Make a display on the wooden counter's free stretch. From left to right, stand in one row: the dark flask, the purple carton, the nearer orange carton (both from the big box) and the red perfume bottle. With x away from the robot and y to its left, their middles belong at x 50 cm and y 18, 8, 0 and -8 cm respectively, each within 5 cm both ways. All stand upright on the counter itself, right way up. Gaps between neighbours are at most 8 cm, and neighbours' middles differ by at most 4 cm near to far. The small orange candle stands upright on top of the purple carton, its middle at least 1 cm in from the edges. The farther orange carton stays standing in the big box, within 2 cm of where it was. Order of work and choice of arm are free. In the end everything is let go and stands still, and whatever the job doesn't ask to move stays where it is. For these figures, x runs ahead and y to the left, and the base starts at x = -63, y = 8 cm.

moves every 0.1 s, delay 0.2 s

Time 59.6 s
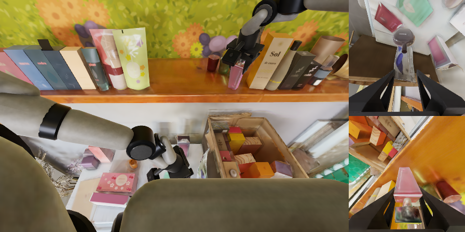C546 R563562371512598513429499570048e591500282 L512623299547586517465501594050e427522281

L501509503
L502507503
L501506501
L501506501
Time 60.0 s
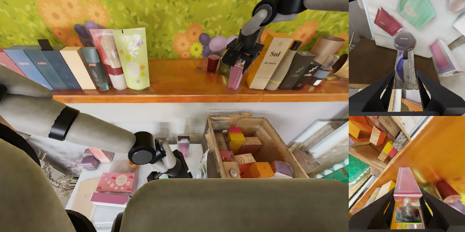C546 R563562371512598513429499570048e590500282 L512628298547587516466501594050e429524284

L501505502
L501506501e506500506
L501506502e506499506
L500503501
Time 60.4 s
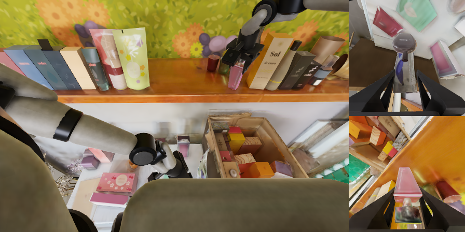C546 R563562371512598513429499570048e590499282 L513631298548586516465502594050e430525285

L501499503
L501499503
L501499502
L501499502
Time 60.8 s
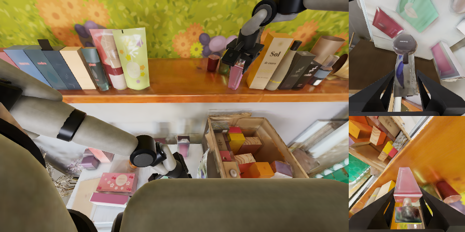C546 R563562371512598513429500570048e590499282 L513632298548587516466502594050e431525286

L501499502
L501499502
L500499502
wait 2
L502509500
L504517500
L504515497
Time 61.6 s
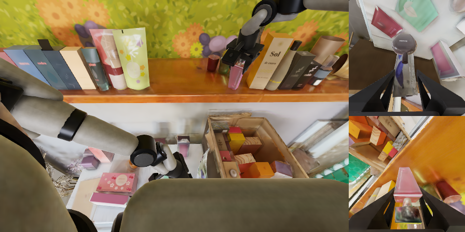C546 R563562371512598513429500570048e590499282 L513632299547586517465501594050e431526287

L505511496
L504511499
L503511500
L505508500
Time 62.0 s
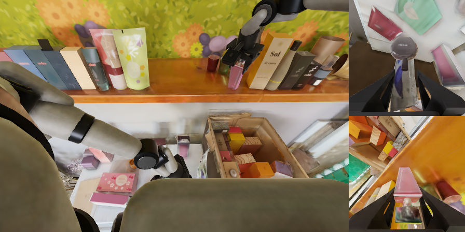C546 R563562371512598513429500570048e590499282 L513638299547587516465501594050e433530289

L504506500e507502506
L503504500e506500505
L501504498
L501504500
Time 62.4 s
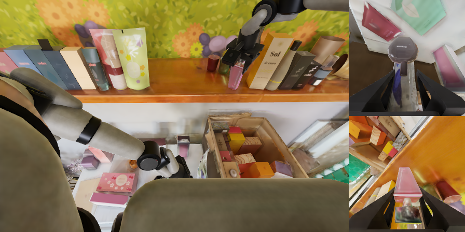C546 R563562371512598513429500570048e590499282 L515641299548586517465501594050e434533291

L502505499
L502505498
L501504497
L501501498
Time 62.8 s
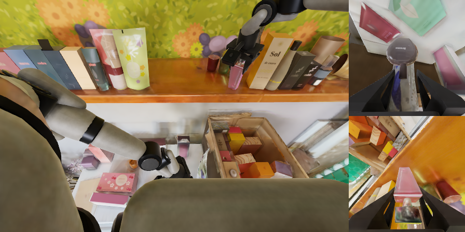C546 R563562371512598513429500570048e590499282 L515643300547586517465500594050e436534292

hold
hold
L501500498
L501500498
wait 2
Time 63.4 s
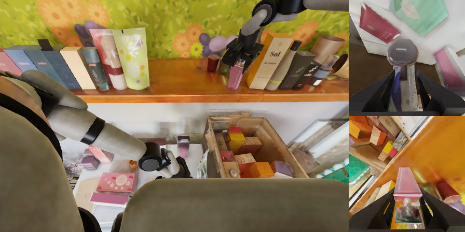C546 R563562371512598513429500570048e590499282 L515644299547586517465501594050e436535292

hold
hold
R500499500500501500526 L500499500500501500493
R500499500500501500526 L500499500500501500493
R501499500500500500516 L499499500500500500486
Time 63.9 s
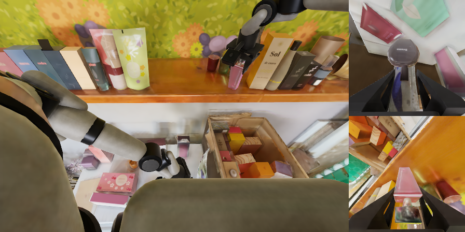C546 R563563371512598513429499570053e590499282 L516644299547586517465501594048e436535292

L499500500500500500486
L500499500500500500486
L500499500500500500486
L500499500500500500486
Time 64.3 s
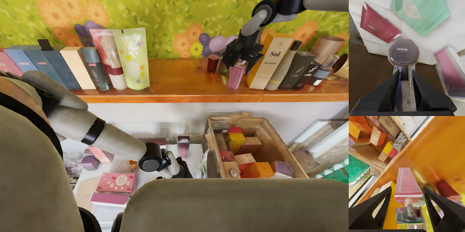C546 R563563371512598513429499570073e590499282 L516644299548586517465501594027e436535292

L500499500500500500489
L500499500500500500490
L500499500500500500494
L500499500500500500494
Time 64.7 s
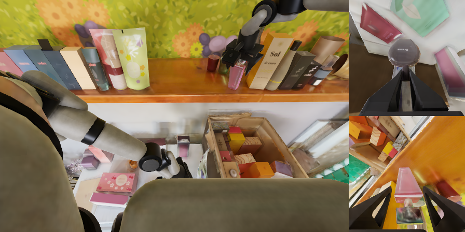C546 R563563371512598513429499570073e590499282 L516644299547586517465501594016e436535292

L500487500500500500494
L500475500
L500465500
L497463502
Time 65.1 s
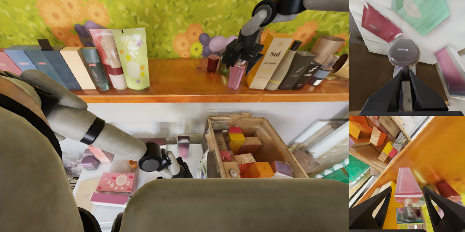C546 R563563371512598513429499570073e590499282 L516640298548586516466501594016e435532291

L498462502
R499488498 L500453503
R497476497 L500444502
R494458495 L500439503e488462467
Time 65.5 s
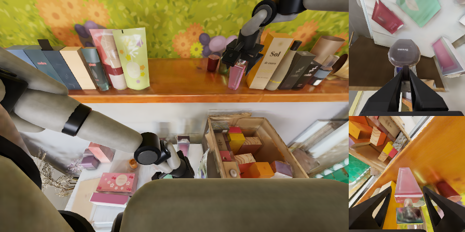C546 R563562371512598512429500570073e590498282 L516625298548587516466502594016e432520285

R495447493500501500500 L498440503e489466464
R499445484501503499500 L497441502
R502448476501505499500 L498441502
R506466473501507500500 L499449506501498500490
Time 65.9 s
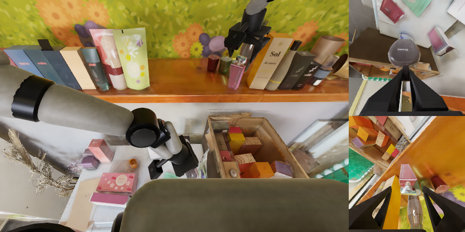C546 R561544368513598512430500571073e589494277 L516602298548587515466502594016e429507274

R510484475501508500500 L498458507500497500490
R512494474500507499500 L497462505499497500490
R508496485501504500500 L499475503
R508499484502506500500e499491479 L498477506500496500490
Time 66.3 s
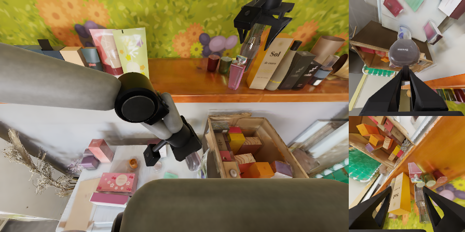C546 R563536357515598511436501577073e591489268 L515584301547587517463502593016e428498263

R511506478501510499500e501491473 L496471510499494500490e505485483
R511504478501508499500 L497470514501494499490e506485483
R510506481502508500500 L495473519502493500490
R514516479502511500500 L494474518500491500490
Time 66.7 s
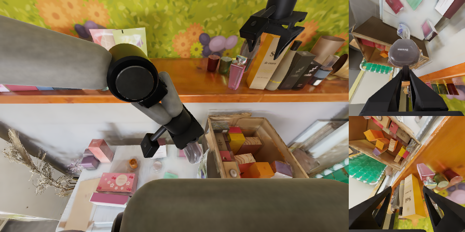C546 R568539349518598510444502583073e592487259 L514575305546586520457501590016e429494258

R513518481501509500500 L495476518501492500490
R513517483501509500500 L494479520501491500490
R513518482502510499500 L492480524500489501490
R512518483501509499500 L493480524501490501490
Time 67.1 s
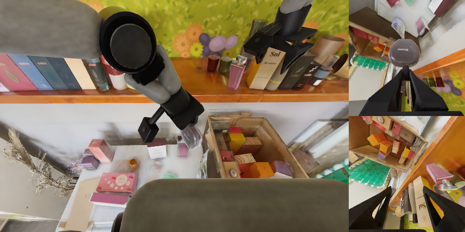C546 R572546342520598509456501590073e595487252 L512567311544587524447503585017e431491255

R513519485501509499500 L495484523501490500490
R514520485503509498500 L494486525501488500490
R513521484502508498500 L494486525501489501490
R513522485501509498500 L495487525501489501490
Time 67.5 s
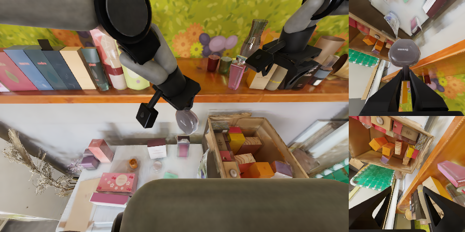C546 R577556334523597507469501595073e596488247 L509561322539586532434503575017e433490256

R514522486502510498500 L494489527500488500490
R513522485501509499500 L494490526501489500490e502501511
R514522485501509499500 L494490525501489500490e501502513
R515524486501509498500 L494494525499487500490
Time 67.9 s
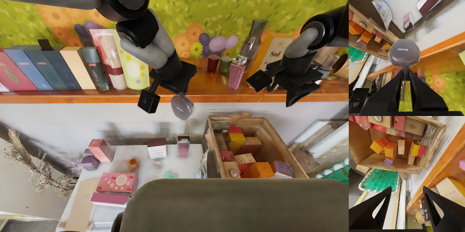C546 R583566327526597503482501598073e598490244 L506556333533586539422501563017e435489259

R513525485500508498500 L492495525499488501490
R513524486501509498500 L495492524500489500490
R514527484501510498500 L495491525500488500490
R514528483500510499500 L495492526500488500490
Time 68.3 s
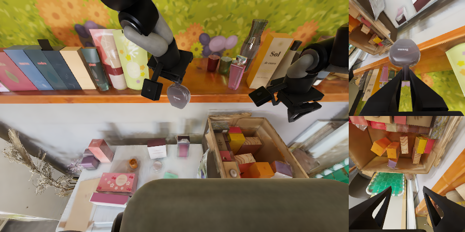C546 R588575322529596502494500600073e600492243 L503555343526587543413501549017e436489264

R512528483499509499500e512512503 L497491526500489500490e504503516
R512529483500510499500e513514505 L497491526501489499490e503504516
R514532481499510499500 L494494526500488499490
R509519488499506500500 L497497515500493500490
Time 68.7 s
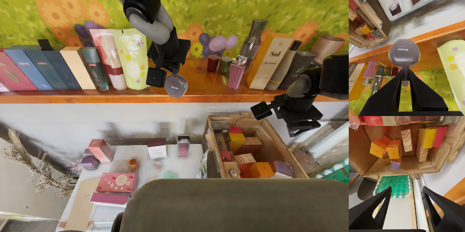C546 R593586316531595498508499600073e602495244 L501551353518586548406501534017e439489269

R507519488499506500500 L498497516500493500490
R510525487500508499500 L496495522500489500490
R511530483499509500500 L494493527500487500490
R511531481498509500500e512516509 L495495528500487499490e506507518
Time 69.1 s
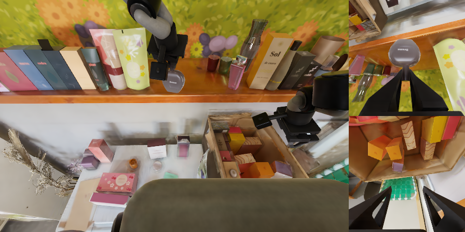C546 R598595312532595496518498598073e605498247 L498551361510587549402500520017e441491273

R511530484499509499500e512518510 L497498528500487499490e505509520
R509526486499507499500 L496501523500489499490
R507523487499505500500 L499508512500495500490
R506519492500505500500 L502509505500498499490
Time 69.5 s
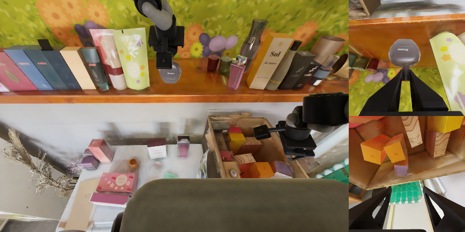C546 R601607305532594490529500596073e608504251 L495551372502587550400500503017e444493279

R506516493499505499500 L502509503
R505514493499504499500 L501508503
R503510496 L502506502
R501508497 L503504500
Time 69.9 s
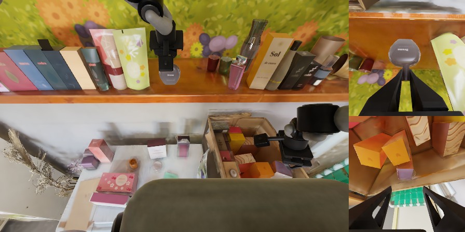C546 R604614303532594489534500594073e610507254 L495554374501587550400501500017e444494281

R501507499 L503503500
R500506500 L503502500
R500506499499501500500 L502501501
R500505500 L503501500
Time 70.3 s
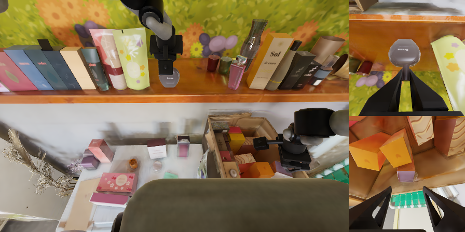C546 R604616302532594489534500594073e610509256 L495557374501587549400501500017e444495282

R501506500 L503501500
R500505500 L503501500
R500503499 L502500500
L503499500
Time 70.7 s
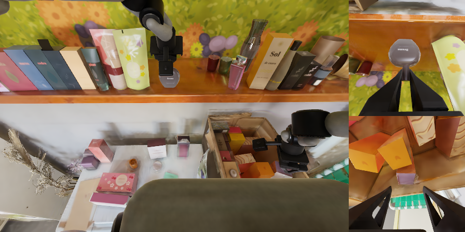C546 R604619302532594488535500594073e611510257 L495557374501587550400501500017e444495282

L503498500
L503498500
L502499500
L502499500
hold
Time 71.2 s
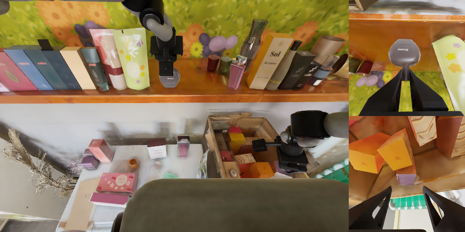C546 R604619302532594488535500594073e611511258 L495557374502587550400502500017e444495282

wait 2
R501509498500502500500
R503516496500503500500
R502515494
R501512495
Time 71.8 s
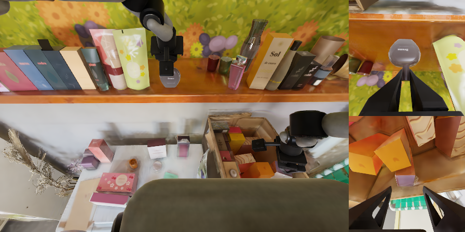C546 R605621302532594488537499593073e611512259 L495557374502587550400502501017e444495282

R501511500
R501511499
R500510498
R500507500
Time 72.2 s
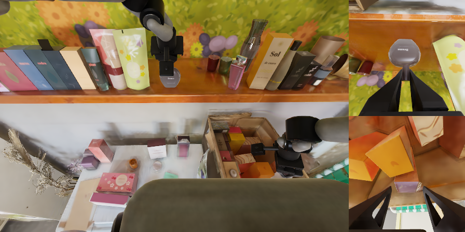C546 R606627300533594486538500592073e612515261 L495557374502587550400502501017e444495282

R499505500
R499505500
R499506500
R499507499
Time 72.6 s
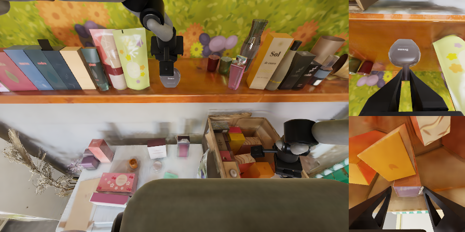C546 R607630300533593486538500592073e612517263 L495557374502587550400502501017e444495282

R499504500
R498501500
R498500501
hold
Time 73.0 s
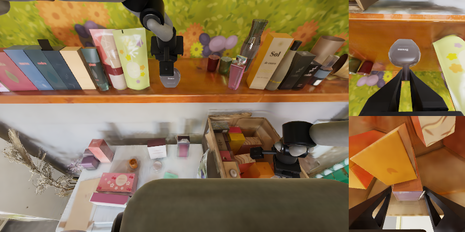C546 R607631300533593486538500592073e612518264 L495557374502587550400502501017e444495282

R498500501
hold
hold
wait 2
R500499500500500500495 L500499500500499500527
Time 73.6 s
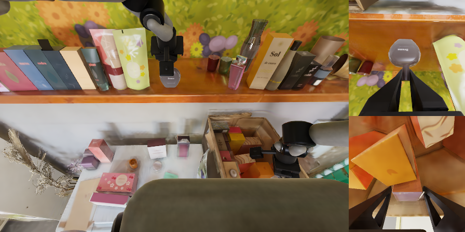C546 R606631300532594487538500593073e612518264 L495557374502587550400502501017e444495282

R500499499500501500495 L500499500500499500527
R500499499500500500490 L500499500500499500521
R501499500500500500490
R501499500500500500490
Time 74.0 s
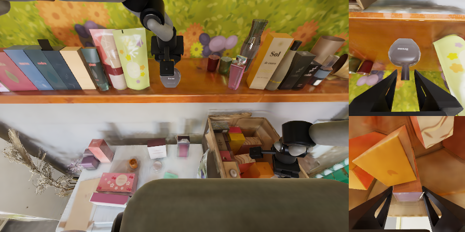C546 R606632300532594486538500592066e612518264 L496557374502586550400502500041e444495282

R501499500500500500490
R501499500500500500490
R500499500500500500490
R500499500500500500490
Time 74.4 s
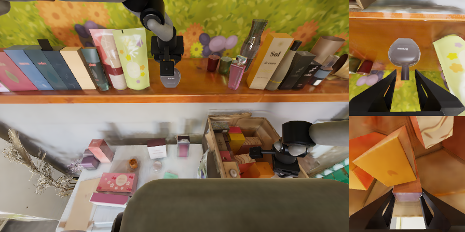C546 R606632300532594486538500592049e612518264 L495557374501586551400502500043e444495282

R500499500500500500490
R500499500500500500490
R500499500500500500495
R500499500500500500495
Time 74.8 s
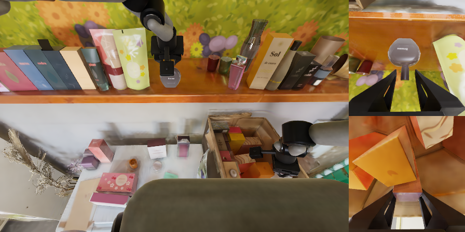C546 R606632300532594486538500592047e612518264 L495557374501586551400502500043e444495282

R500487500500500500495
R500475500500500500505
R501464502
R503459505
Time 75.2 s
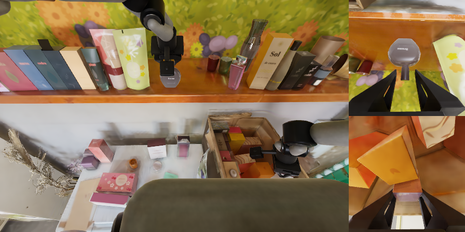C546 R606630299531594485538502592047e612517262 L495557374501586551400502500043e444495282

R503471505
R503472504
R502466501
R501473503
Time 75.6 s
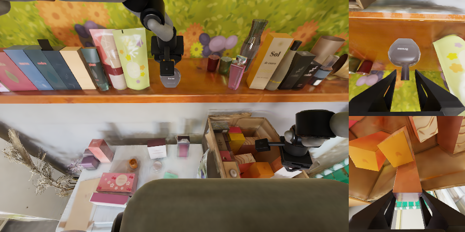C546 R606617300531594485538502593047e610508254 L495557374501586551400502500043e444495282

R502472507503500499500
R501467503
R500460504
R502460506503500499500e499494470
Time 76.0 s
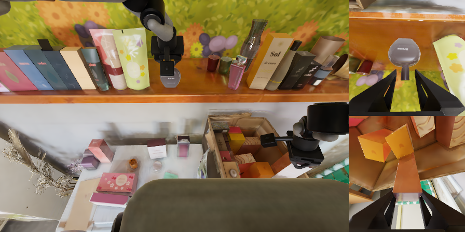C546 R606606298531594484538503592047e609504246 L495557374501586551400502500043e444495282

R501461505e499497470 L500489494
R500463501 L500479488
R498462502501498500500 L498464479
R496460506502496500500 L492455474500498501500
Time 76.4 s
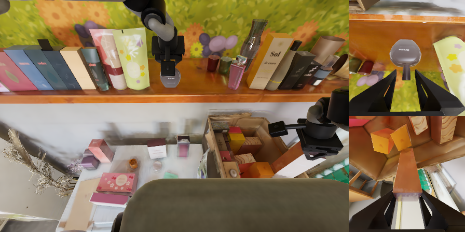C546 R606591299532594485538502592047e608502236 L497555372502587550400502500043e444494280

R491461511502493500500 L489469474500494501500
R486463513502490499500 L487487476500490500500e485495477
R487470512503491499500 L487499480499490500500e485500483
R484473514502489500500 L483512485498490500500
